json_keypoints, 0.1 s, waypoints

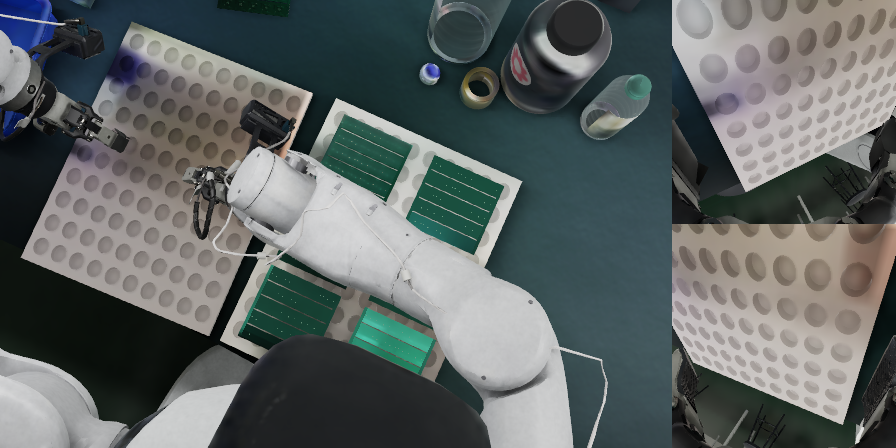R 322 257 76, 2 43 -91, -2 -90 -43, 119. L 327 465 82, 0 -44 -90, -3 -90 44, 120. Camera 181 18 1255, 14 6 -99, 41 -91 0
{"right": {"points": [320.1, 206.1, 185.1, 323.6, 319.9, 106.0, 320.3, 194.2, 46.9]}, "left": {"points": [327.2, 517.1, 190.0, 325.2, 401.9, 112.4, 329.2, 527.6, 51.5]}}

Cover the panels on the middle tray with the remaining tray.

{"right": {"points": [317.9, 211.3, 185.2, 320.5, 325.4, 105.9, 318.0, 198.4, 46.8]}, "left": {"points": [324.4, 521.2, 187.5, 322.1, 405.9, 110.0, 325.9, 532.0, 49.0]}}
